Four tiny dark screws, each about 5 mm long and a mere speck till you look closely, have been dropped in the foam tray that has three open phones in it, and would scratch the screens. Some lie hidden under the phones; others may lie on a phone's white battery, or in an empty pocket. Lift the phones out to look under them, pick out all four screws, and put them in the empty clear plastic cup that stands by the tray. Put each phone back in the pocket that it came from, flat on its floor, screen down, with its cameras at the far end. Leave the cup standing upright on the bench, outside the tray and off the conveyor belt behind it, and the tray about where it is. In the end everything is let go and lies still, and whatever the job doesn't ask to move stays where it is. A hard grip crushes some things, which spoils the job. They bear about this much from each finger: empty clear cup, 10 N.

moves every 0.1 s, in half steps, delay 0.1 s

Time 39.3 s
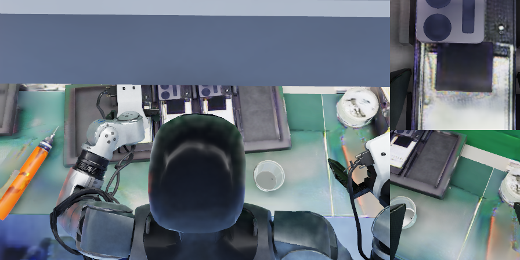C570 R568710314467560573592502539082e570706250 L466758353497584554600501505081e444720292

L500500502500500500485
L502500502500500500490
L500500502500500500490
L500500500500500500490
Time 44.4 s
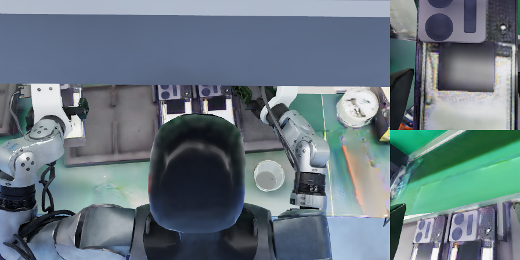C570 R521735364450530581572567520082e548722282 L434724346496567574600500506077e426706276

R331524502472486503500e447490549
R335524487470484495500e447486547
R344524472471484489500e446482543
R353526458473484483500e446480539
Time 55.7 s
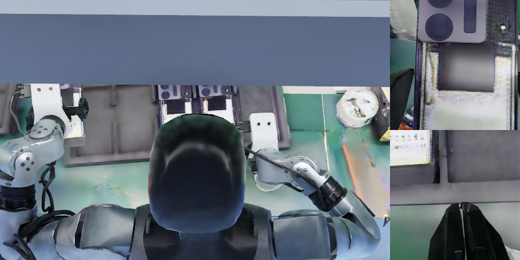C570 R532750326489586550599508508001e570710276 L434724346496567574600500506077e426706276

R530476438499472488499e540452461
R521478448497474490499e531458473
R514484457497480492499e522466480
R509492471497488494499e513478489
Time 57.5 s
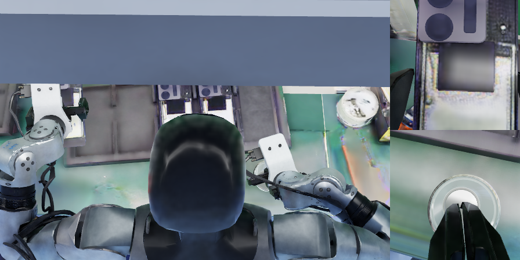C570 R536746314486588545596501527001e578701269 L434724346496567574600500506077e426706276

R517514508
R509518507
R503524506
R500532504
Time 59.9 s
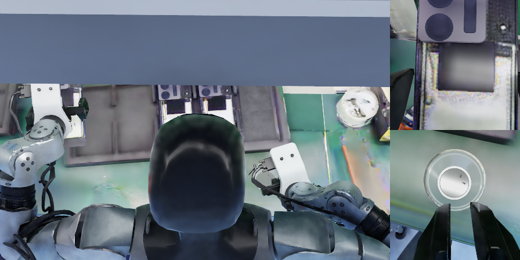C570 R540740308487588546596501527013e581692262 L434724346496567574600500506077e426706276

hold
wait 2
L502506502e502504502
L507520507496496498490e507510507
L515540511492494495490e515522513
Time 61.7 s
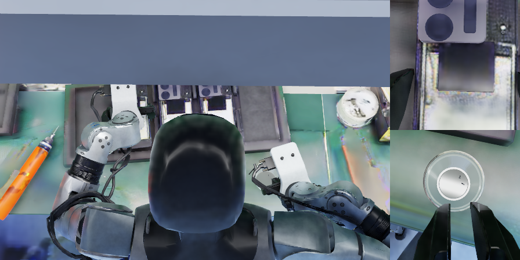C570 R541740308487588546596501526013e581692262 L464752353496580560600500507077e443720290

L510498503
L510496503
L510496503
L510496503
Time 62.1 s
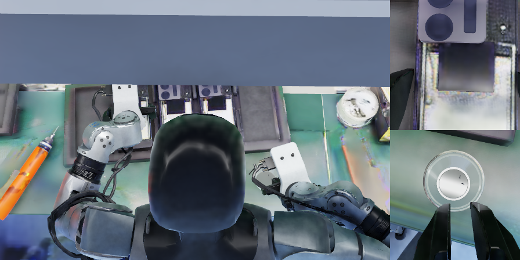C570 R541740308487588546596501526013e581692262 L465752353495580560600500507077e443720290

L508496501
L506496503
L504496500
hold
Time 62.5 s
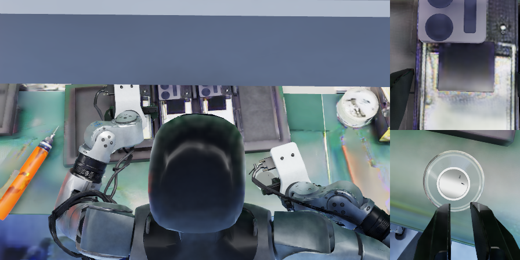C570 R541740308487588546596501526013e581692262 L466752353496580560600500506077e443720291

hold
hold
hold
L500508500502498500490
L498516500504498500490
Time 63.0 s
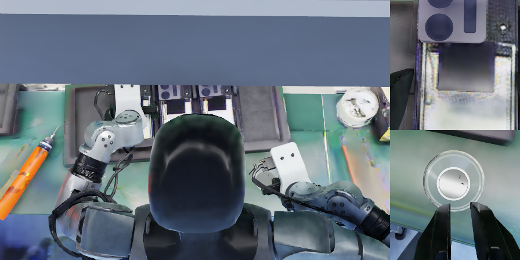C570 R541740308487588546596501526013e581692262 L466752353496579561600501506077e443720291

L498520500
L498520502
L500516502
L498514500
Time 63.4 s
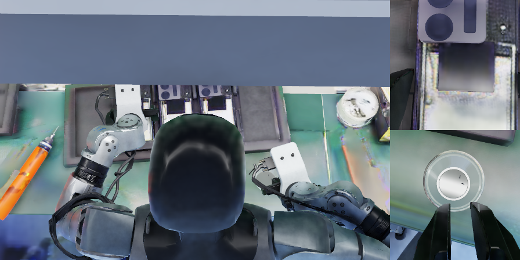C570 R541740308487588546596501526013e581692262 L466755353495578562600501507077e444721289

L499510494
L499506492
L501504494
L500504498498500500490
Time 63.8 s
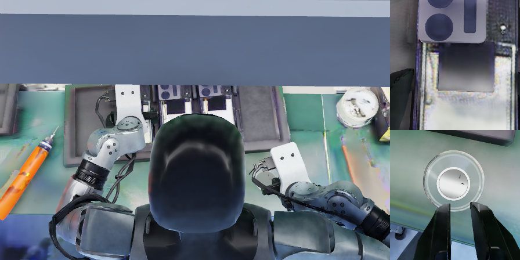C570 R541740308487588546596501526013e581692262 L465756352495578562600501507077e444721288

L500510498494500499490
L500516498490500499490
L502514500490500499490
L504512500492500499490
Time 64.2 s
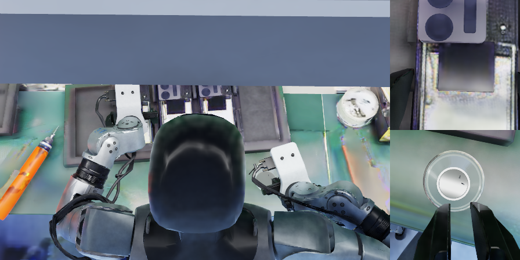C570 R541740308487588546596501526013e581692262 L465757352494580560600502507077e444721289

L502508498
L502506498
L502504498498500498514
L502504498498500498506
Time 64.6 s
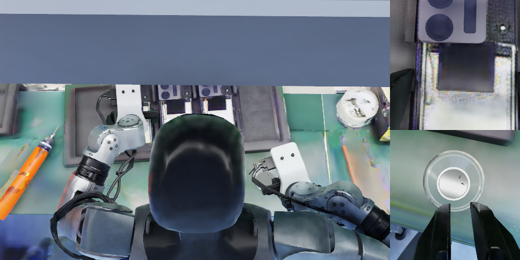C570 R541740308487588546596500526013e581692262 L465758352494581558600502507077e444721290

L502502498
L502504498
L502502498
hold
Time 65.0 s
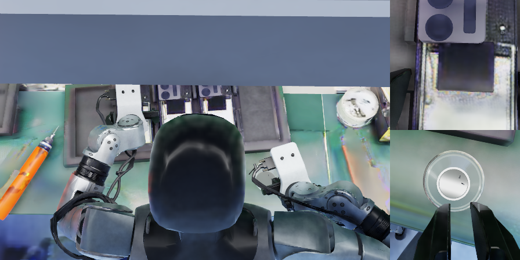C570 R541740308487588546596500526013e581692262 L465758352494581558600502507081e444721290

L502468498
L502436498
L502444500
L498474498
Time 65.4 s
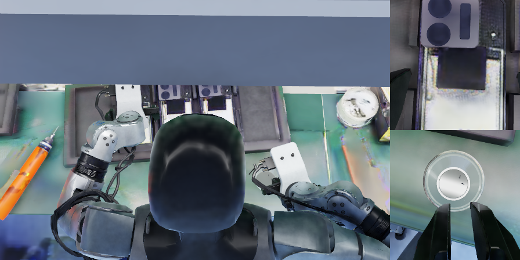C570 R541740308487588546596500526013e581692262 L466753352495581558600501507081e444720291

L494496497
L496498500
hold
hold
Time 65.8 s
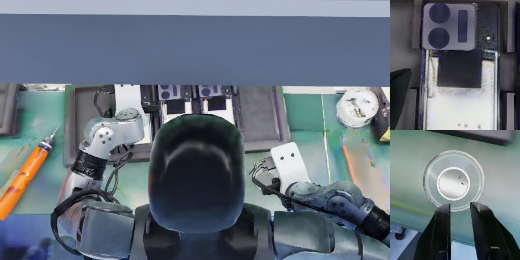C570 R541740308487588546596500526013e581692262 L466751352495582558600501507081e444720292

hold
hold
L526506504e517506508
L587512514504498500500e558516521
L649508520512500501500e595522533
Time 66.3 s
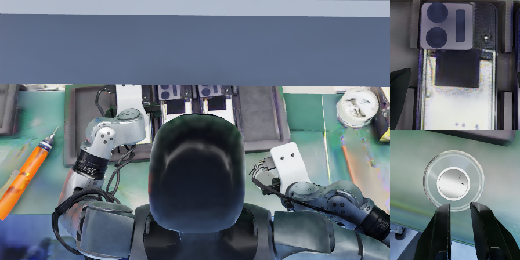C570 R541740308487588546596500526013e581692262 L469751353496582558600500507081e446721293

L641500513516502503500e590516526
L574498505511502507500e549506513
L520500502505500507500
hold
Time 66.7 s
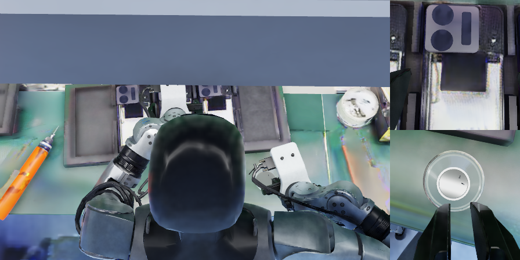C570 R541740308487588546596500526013e581692262 L489751355497578562600499506081e458723297

L504496502
L504496502
L506496503
L504498502
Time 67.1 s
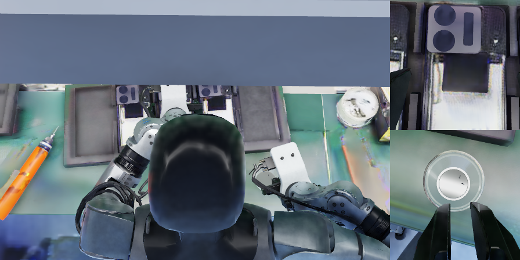C570 R541740308487588546596500526013e581692262 L488751355496578563600500506081e459723297

hold
hold
hold
L502504500
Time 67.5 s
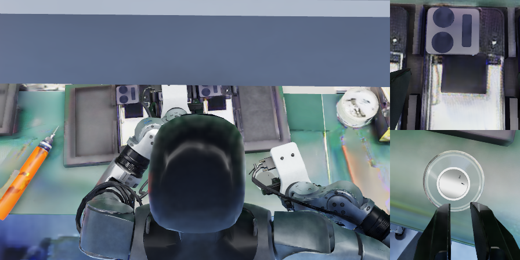C570 R541740308487588546596500526013e581692262 L489751355495577563600501506081e459723297

L502506500502500500500
L500508500
L500510500502500500500
L500510498
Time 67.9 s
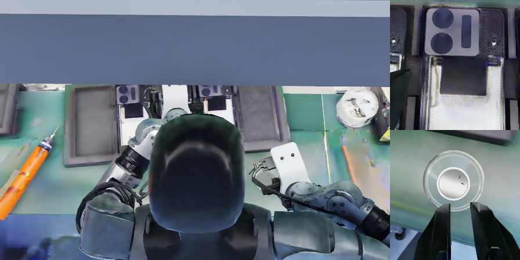C570 R541740308487588546596500526013e581692262 L489752355495577564600501506081e459723297

L500510498502498500500
L500510498
L500512498502498498500
L500512498
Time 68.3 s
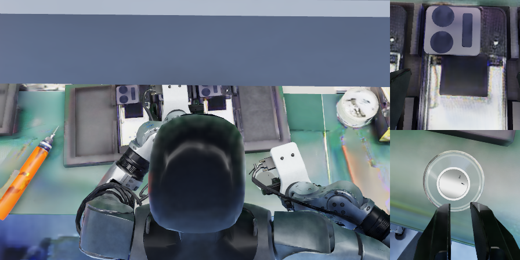C570 R541740308487588546596500526013e581692262 L489753355495576565600501507081e459724296

L500512498502500500500
L500508500
L500508498
L500510498
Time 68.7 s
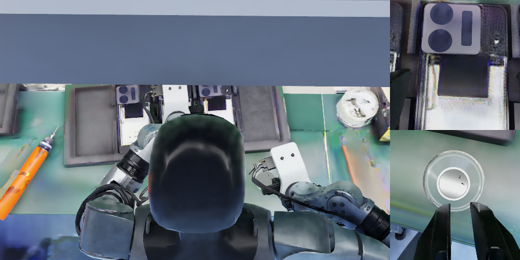C570 R541740308487588546596500526013e581692262 L489754355495575566600501507081e459724295

L500510498
L500508498
L500506496
L500504496
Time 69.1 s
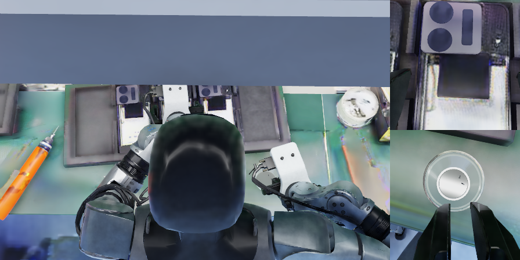C570 R541740308487588546596500526013e581692262 L489755356494575566600501507081e459724295

L500504496
hold
hold
hold
hold
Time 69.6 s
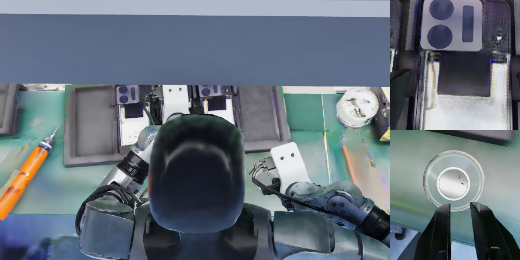C570 R541740308487588546596500526013e581692262 L489756355494575566600501507081e459724295

L500504500
L502508500
L500512498
L500514498500500498500
L498510500
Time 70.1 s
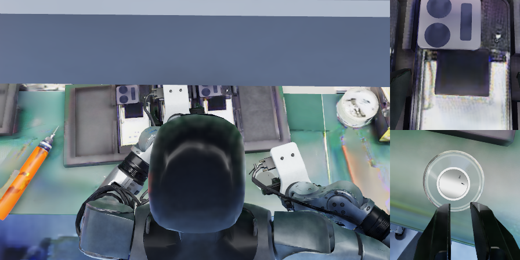C570 R541740308487588546596500526013e581692262 L489757355495575566600500507081e459724294

L500508498
L500508498498502500484
L500508498498502500484
L502508496498502500491
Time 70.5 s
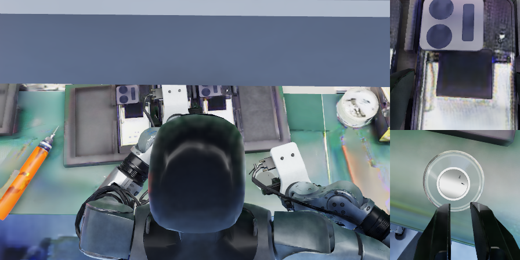C570 R541740308487588546596500526013e581692262 L489757356495574567600500508072e459724294

L499508494
L499508494
L496508496
L496480496
L498452496
L467434491500502500500
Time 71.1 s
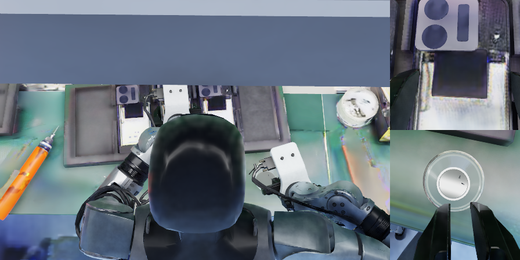C570 R541740308487588546596500526013e581692262 L489756355495575567600501507067e458724294

L437428488506506499500
L415430484508508499500
L419428483509508495500
L419428484509508495500
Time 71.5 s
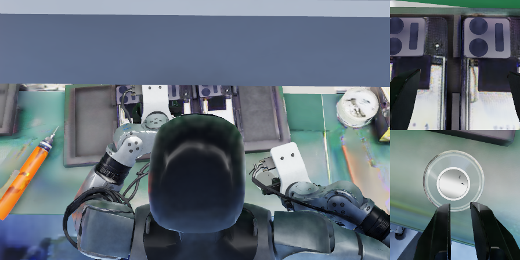C570 R541740308487588546596500526013e581692262 L477745353495573568600502505066e449722292

L415428484511508495500
L415428484510510497500
L417428484511510495500
L415426486511508495500
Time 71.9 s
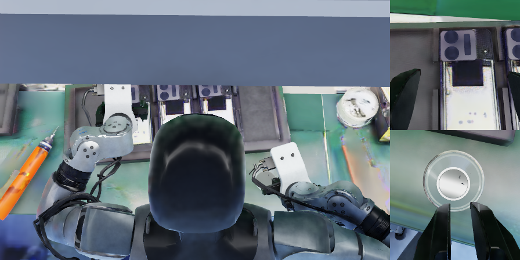C570 R541740308487588546596500526013e581692262 L461735349498571571600502500066e436716287

L413424486513506495500
L444444493510504497500
L476464502508502499500
L495482506
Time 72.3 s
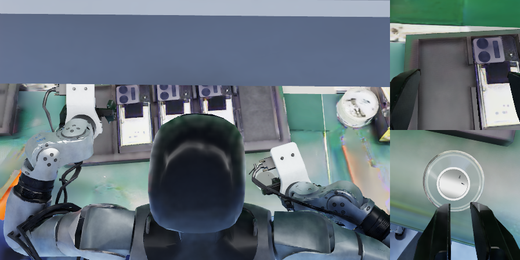C570 R541740308487588546596500526013e581692262 L449726346501568573600501497066e427708280

L496490504
L496492502
L496492502
L498494502
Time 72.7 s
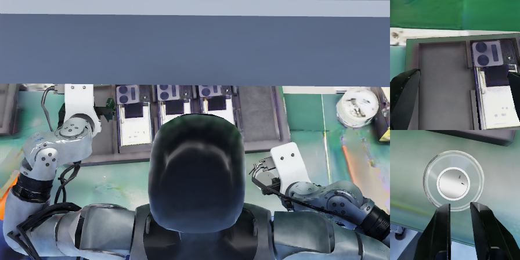C570 R541740308487588546596500526013e581692262 L449725347502567574600501497066e427708280

L498496502
hold
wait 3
L500506502498498498500e502504502
L503520508497494494500e511514507
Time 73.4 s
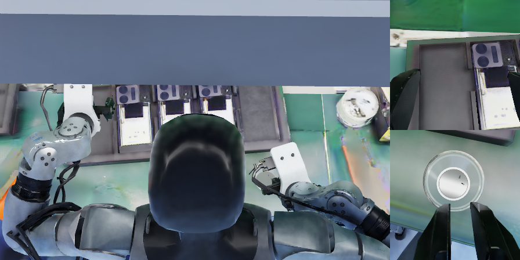C570 R541740308487588546596500526013e581692262 L449724347502567574600500497066e427708281

L512544517493486489500e525530514
L524570524487480487500e538544524
L540586526483478488500e553550531
L564596524478482494500e565552538
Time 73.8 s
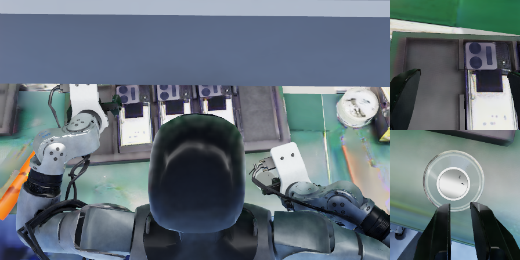C570 R541740308487588546596500526013e581692262 L452732350502570571600492505066e432713284

L589596520478488500500e576548543
L609586516481496506500e582540544
L619568511487502513500e585530540
L620544505494508518500e583520538
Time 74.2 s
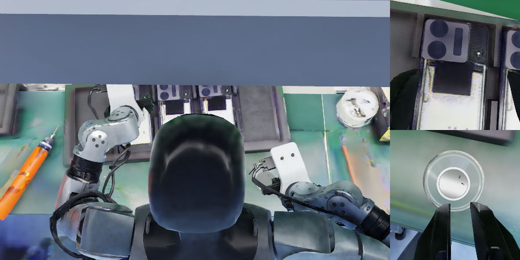C570 R541740308487588546596500526013e581692262 L469747354500578563599490513066e445721291

L612524502500510518500e573512531
L591510498504510518500e558506521
L562502500507510513500e539502514
L530498499505506509500e520500506
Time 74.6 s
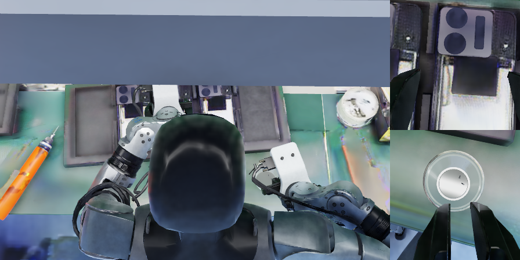C570 R541740308487588546596500526013e581692262 L486751355496579561600498508066e457723296

L514496501504504504500
L512494501
L512494501
L512492501
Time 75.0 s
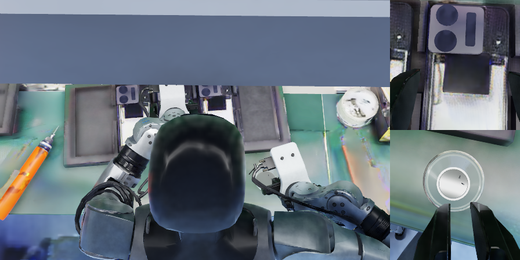C570 R541740308487588546596500526013e581692262 L487752355495579562600501508066e458723297

L512492501
L510494501
L506496501
L502496500
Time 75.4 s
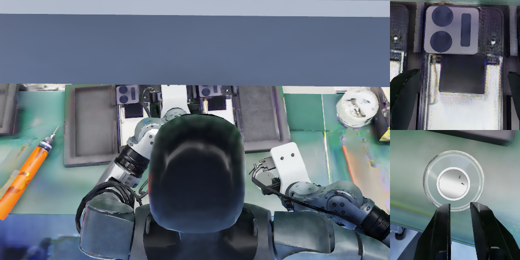C570 R541740308487588546596500526013e581692262 L489751355495578563600501506066e459723297

L502498500
hold
hold
hold
L500504500502500500515
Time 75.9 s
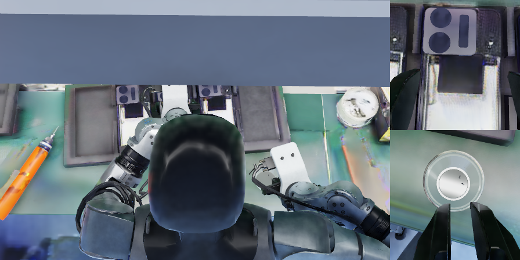C570 R541740308487588546596500526013e581692262 L489751355495578563600501506066e459723297

L498508500502500500515
L498510500502500498509
L498512500
L496510500
